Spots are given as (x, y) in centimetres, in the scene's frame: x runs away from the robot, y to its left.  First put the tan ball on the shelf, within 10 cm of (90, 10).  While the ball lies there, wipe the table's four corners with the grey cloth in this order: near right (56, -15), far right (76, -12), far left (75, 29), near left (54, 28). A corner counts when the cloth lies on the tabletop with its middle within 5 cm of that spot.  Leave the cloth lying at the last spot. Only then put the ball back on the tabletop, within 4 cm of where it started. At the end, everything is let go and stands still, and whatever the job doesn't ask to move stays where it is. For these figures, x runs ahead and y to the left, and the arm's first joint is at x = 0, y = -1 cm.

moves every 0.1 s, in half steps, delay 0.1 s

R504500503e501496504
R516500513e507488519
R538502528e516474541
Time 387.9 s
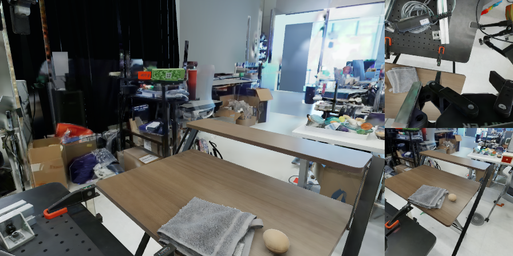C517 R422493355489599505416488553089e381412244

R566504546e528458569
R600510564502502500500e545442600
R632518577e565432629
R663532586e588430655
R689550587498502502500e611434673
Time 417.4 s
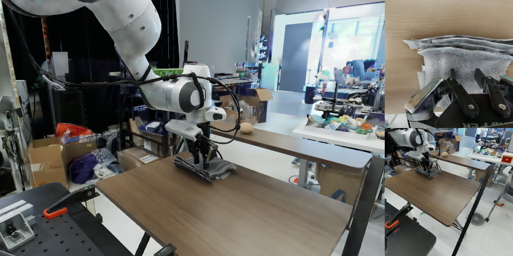C517 R505591446505599512430495571042e446470350

R435510565
R438510561500500500500
R447510553
R457510546
R471510534
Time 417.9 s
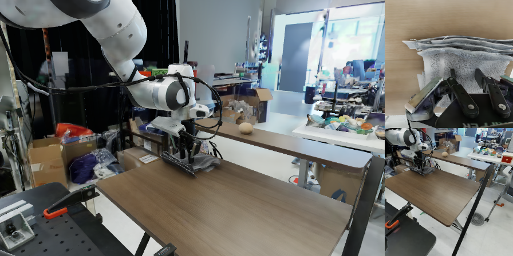C517 R493591458505599513429494571042e441475354

R482510524
R487508506
R489506494
R476504472
R460504456494500499500
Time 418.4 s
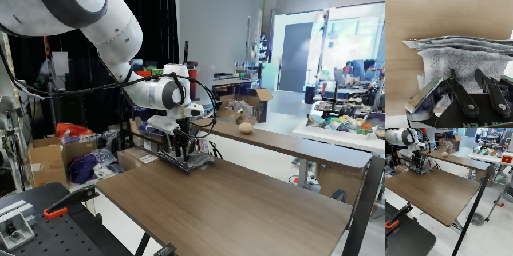C517 R490591461504599514429493571042e439476355

R442502432492500501500
R424502412488500502500
R416504402486500502500
R409504391483500504500
R408502385483500504500
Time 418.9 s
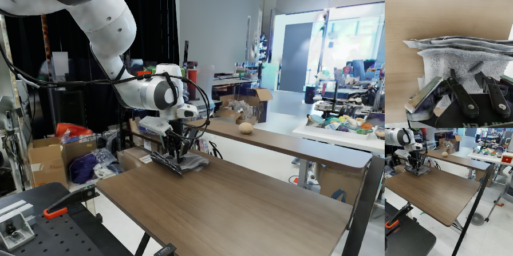C517 R481591454503599511430495571042e436466354

R415502384485500504500
R417502382485500504500
R417502380485500504500
R419502382485500504500
R416500384486500502500
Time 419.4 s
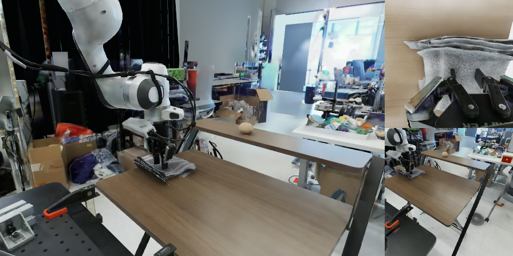C517 R469592441501600504430497571042e431454353

R413500384486500502500
R418500388488500502500
R429500398490500502500
R439500406490500500500
R454500420492498501500
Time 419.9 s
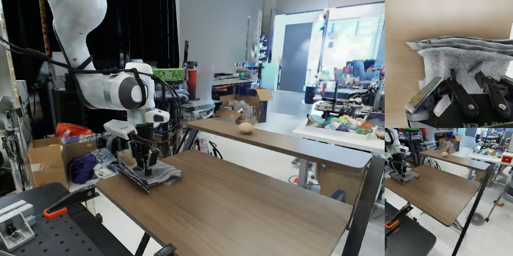C517 R458592430499600499430500571042e428446351

R462500433494498501500
R473474449
R484448461
R490414472498500500530
R495384481498500500530
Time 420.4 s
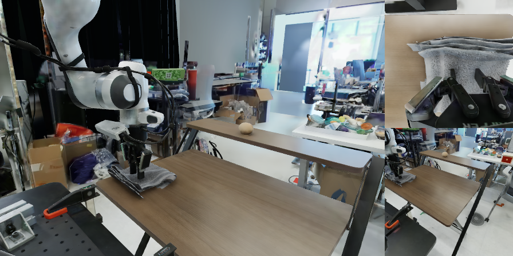C517 R454590424498600497430501571043e426442349

R495380481498500500540
R495390479498498498536
R494424473496498497527
R492454471496498497518
R492476471496498497509
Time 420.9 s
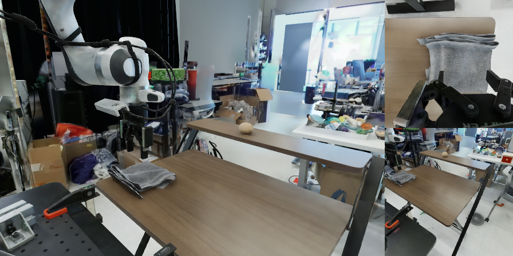C517 R455574425497600497430500572089e425433343

R492486471
R494488473
R495484477
R497484481
R498484488
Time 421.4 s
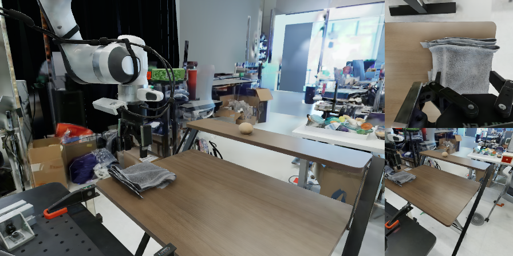C517 R454574423498600496430501571089e424431342

R499490494
R500496498
hold
R502504502
R501506504
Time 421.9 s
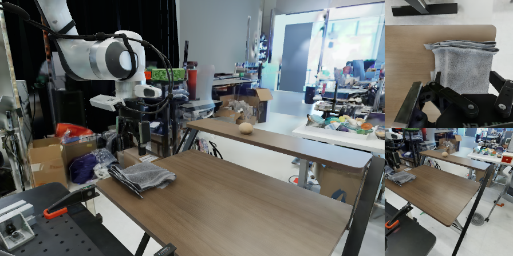C517 R454572421498600496430502571089e424430341

R501504504
R501504504
R501504504
R501504504
R501504504
R501504504
R514502514e505508505
R546494541507498497500e519518509
R598482576515494494500e538534514
R659468611524492489500e564552518
R717454630530488486500e588570518
R673470599524490489500e575562515
R697464599526488488500e585572513
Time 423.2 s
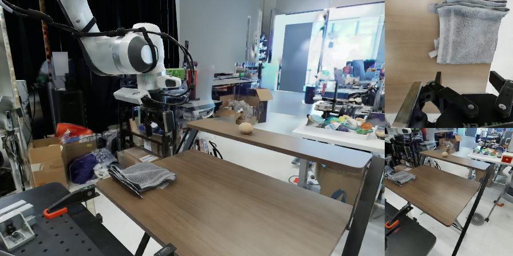C517 R480563436506599508428499570089e432434342

R720454594527486484500e594584508
R757434592532484477500e605594502
R698452567523488483500e585578499
R703448547523490481500e584580493
R691450533521490481500e578580490
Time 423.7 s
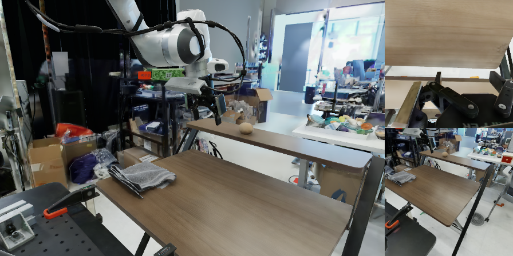C517 R516553445517596522425498566089e444443341

R680446525519490481500e571578488
R643458518515492484500e558566489
R588478518509494491500e539552494
R541496520507494497500
R513504522504494501500
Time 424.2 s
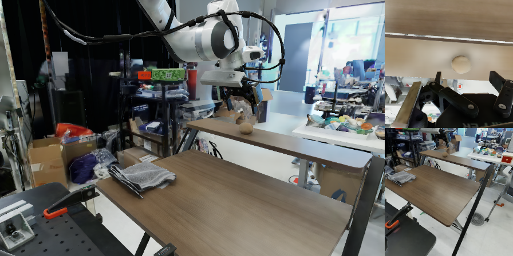C517 R543544446527591530424501565089e454451339

R503504519504494501500
R504502513502494500500
R507500509
R507500505
R506502501
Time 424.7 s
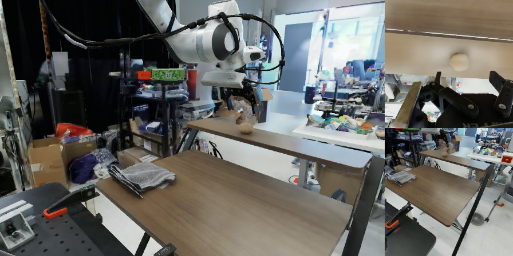C517 R543544449527591532423501564089e455454339

R504502499
hold
hold
R496500499
R496500499
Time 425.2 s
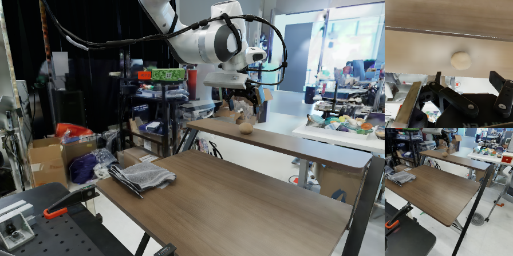C517 R544545449526591532422500563089e456455339

hold
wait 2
R503518505
R506538511
R511556518
R515564522500500500500
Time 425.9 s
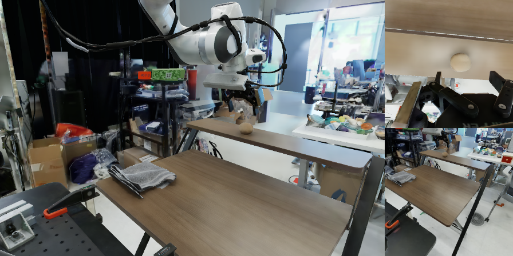C517 R544547449526591531422500563089e456457340

R515552522
R514544524
R514534524
R513528522
R509518520
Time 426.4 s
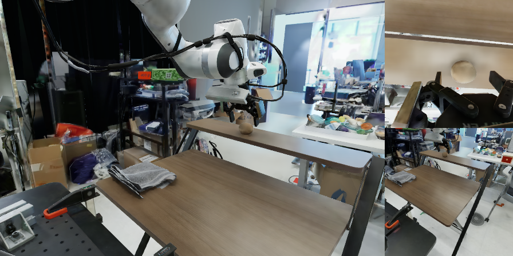C517 R546557451525592531423500563089e458468342

R507516517
R505514517
R505516517
R504514515
R504516515
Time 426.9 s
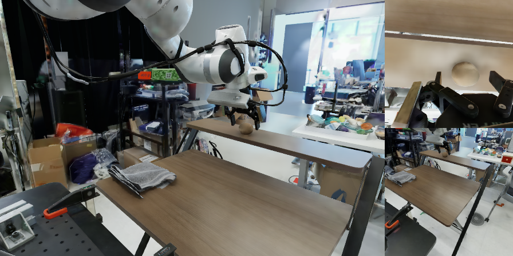C517 R547560452525592531423500563089e458474342

R504516515
R502510514
R502506512
R500502512
R498500510
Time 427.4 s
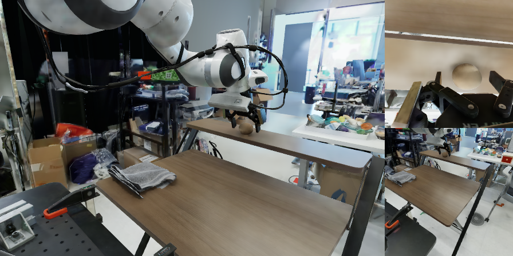C517 R548562453526592531423500563089e458479343

R497500510
R497500508
R497500506
R497500504
hold
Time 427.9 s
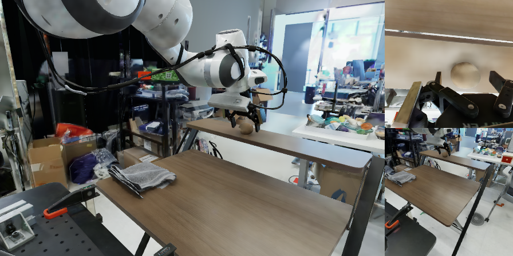C517 R548562454526591532422500563089e458480343

hold
hold
hold
R500500498500500502460
R500500498500500502460
R500500500500500502460
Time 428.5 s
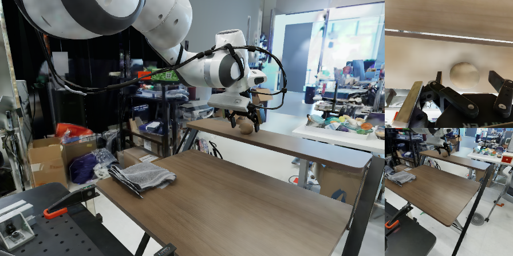C517 R548562454526591531422500563082e458480343

R502500500500500500460
R502500500500500500460
R500502500500500500460
R500502500500500500460
R500500500500500500460
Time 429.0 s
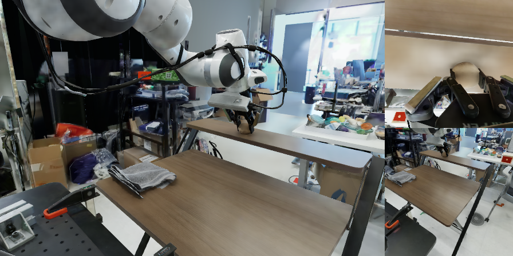C517 R548562454526592531422500563043e458480343

R500500500500500500460
R500500500500500500460
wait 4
R493476491498500502490
R484454483495500503490
R479434464493502507490
R470422445488504510490
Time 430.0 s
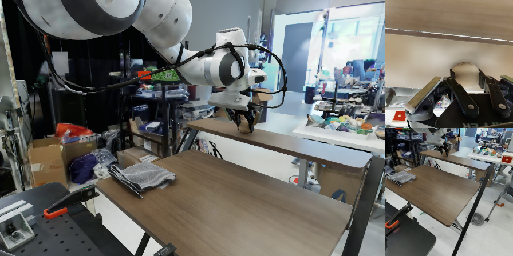C517 R548559454525591531422500563043e458477342

R470436417486506514490
R472456393483510516490
R474476377483512516490
R473490369483512516490
R470494368486514514490
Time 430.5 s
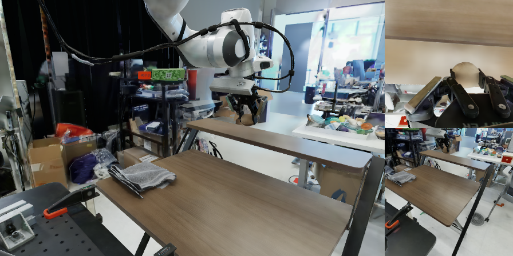C517 R548552442521595524425500566043e458461339

R467494370486514514490
R465494373488514512490
R466496377490514513490
R465502381490514511490
R467508384492514511490
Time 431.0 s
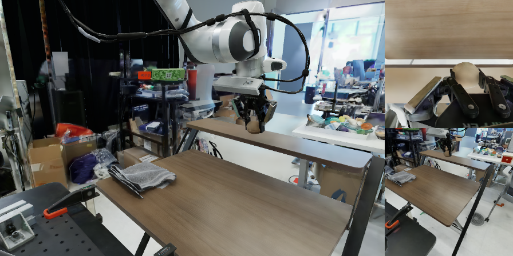C517 R548553422515598516430499571043e459449333

R467516388493514509490
R468520390495514507490
R470522394495512507490
R471524396497512506490
R471522398497512506490
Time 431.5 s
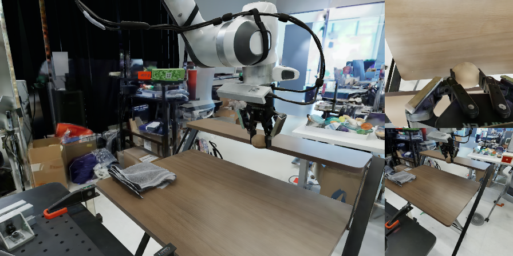C517 R547560404510599509436499577043e460443328

R473522399497512506490
R471522398497512506490
R473520401497510506490
R473520401497510506490
R472520403497510506490
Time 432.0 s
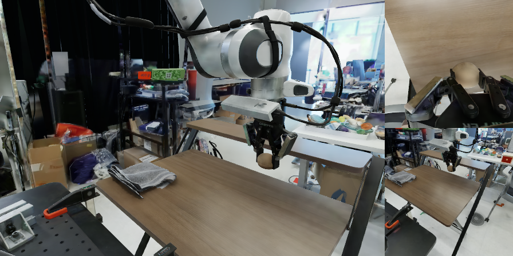C517 R547567386506600505442499582043e462440323

R472520403497510506490
R472522405497508506490
R474522405497508504490
R474522407497508504490
R474522407497510504490
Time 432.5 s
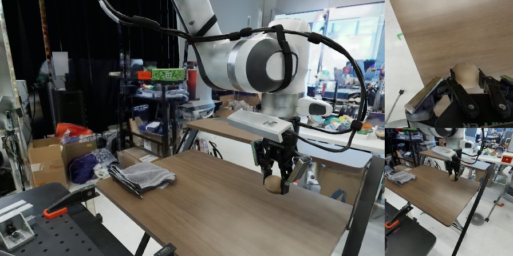C517 R547574370502600502448499585043e464439319

R473522409497510506490
R474530421497508504490
R475536436500506502490
R476528460
R477536476
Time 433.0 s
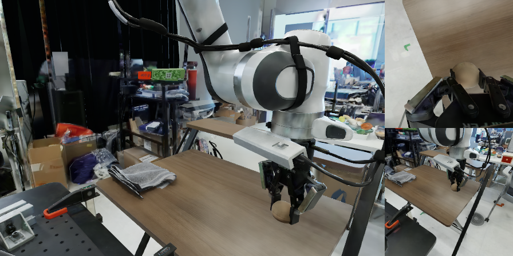C517 R546581354498600499453500588043e467440316

R480538487500500498490
R481540491
R484530496
R488526498
R490522500
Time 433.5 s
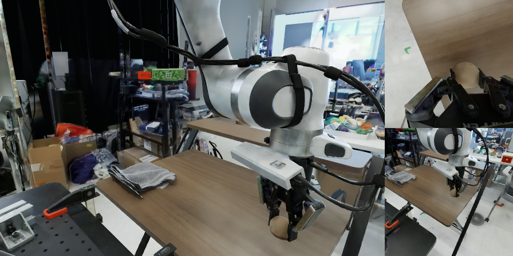C517 R545587352497600498454500589043e468442316

R492520501
R494522501
R493518503
R495520503
R495520503
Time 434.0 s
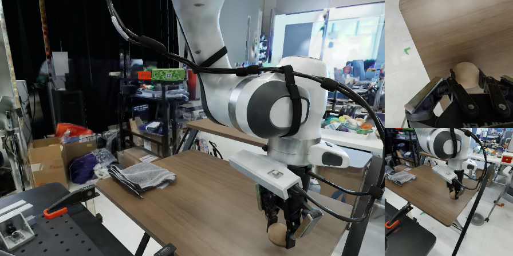C517 R544591351497600498454501589043e469444317

R495516503
R495510505
R497506506
R497502506
R497500506
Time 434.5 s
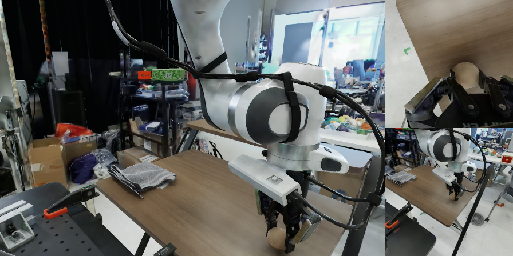C517 R544593351497600498454501589043e470446317

R495502505
R493502503
R491502503
R490500502
R490498502
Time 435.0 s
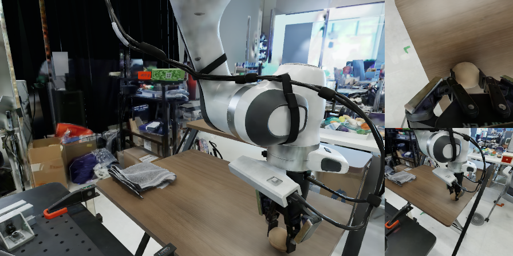C517 R544593352499600498454501589043e470446317

R492496501
R496496499
R498494498
R498494498
R498492498
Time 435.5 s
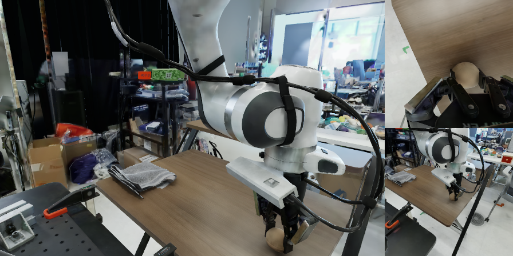C517 R543594352498600499454500589043e470446317

R498492498
R498494500
R498496500500500502518
R498498500500500502518
R498500498500500502518
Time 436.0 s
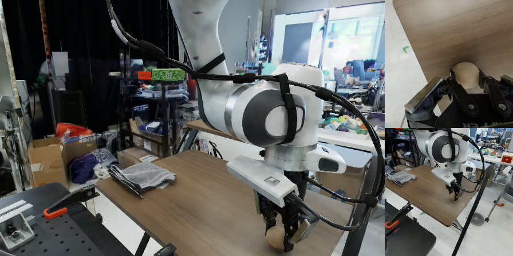C517 R544593352499600499454500589048e470445317

R498500498500500502512
hold
hold
hold
hold
hold
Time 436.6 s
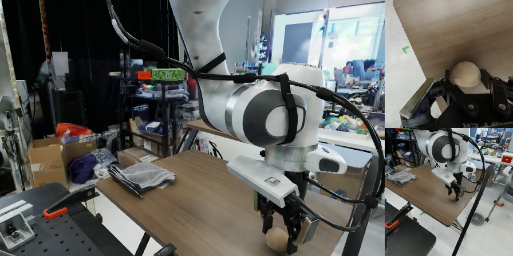C517 R543593352498600499454500589060e470445316

hold
hold
hold
R500478500
R500456498
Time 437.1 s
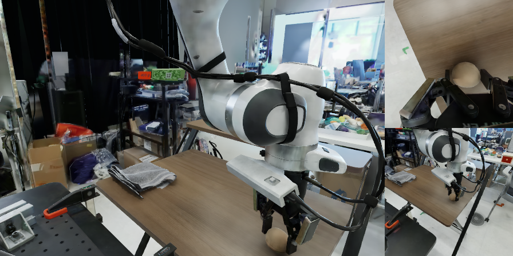C517 R543592352498600499454500589060e469443316

R497422495500500500509
R491396491500500500509
R486388486500500500520
R481390481498500500512
R481410479498500500517
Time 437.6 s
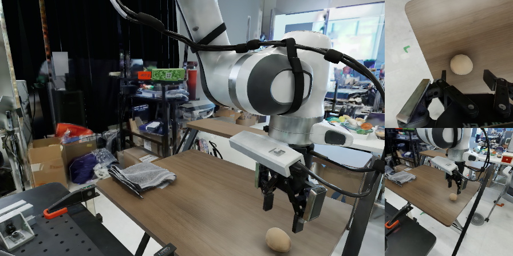C517 R543576352497600500454498589081e465435313

R481432479496500499508
R487462480496500497507
R491484482
R496498485
R500504488
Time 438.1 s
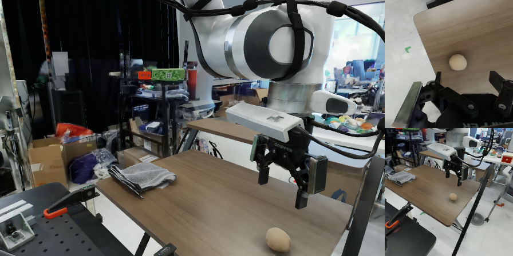C517 R541567351497600501454498589088e460428310

R504504488
R505504491
R505502493
R505502497
R504500501
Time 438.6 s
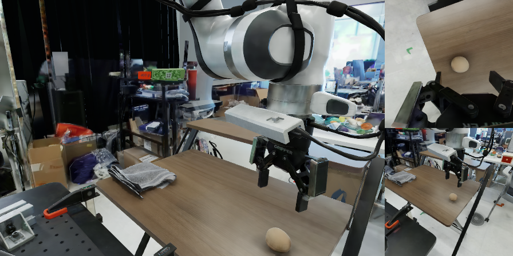C517 R541568349497600499453499589088e460428310

R504500503
hold
hold
hold
hold
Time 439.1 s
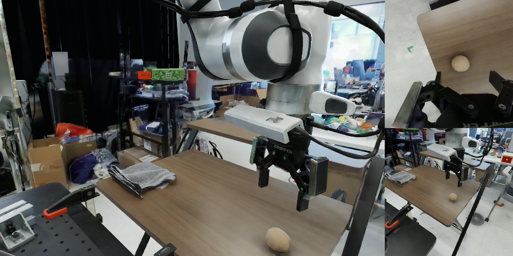C517 R541568350498600499453500588088e460428311

hold
hold
hold
hold
hold
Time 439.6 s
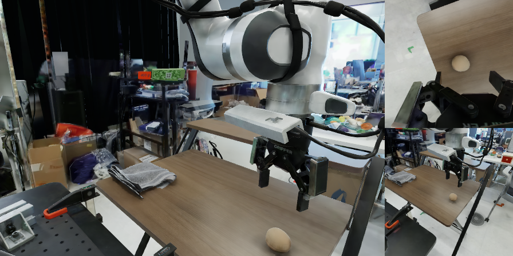C517 R541568350498600499454500589088e460428311

hold
hold
hold
hold
hold
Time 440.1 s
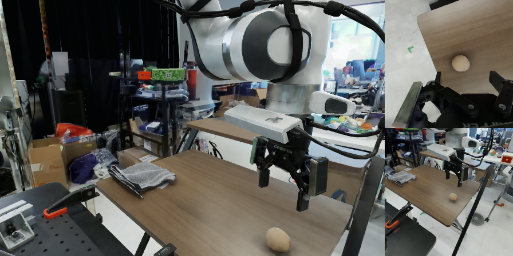C517 R541568350498600499454500589088e460428311

hold
hold
hold
hold
hold
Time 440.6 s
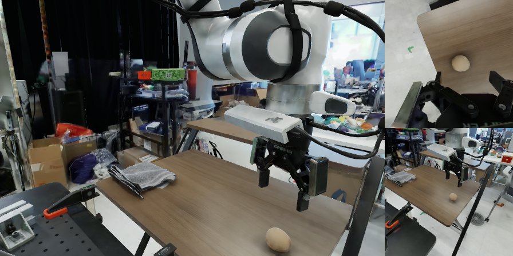C517 R541568350498600499454500589088e460428311

done
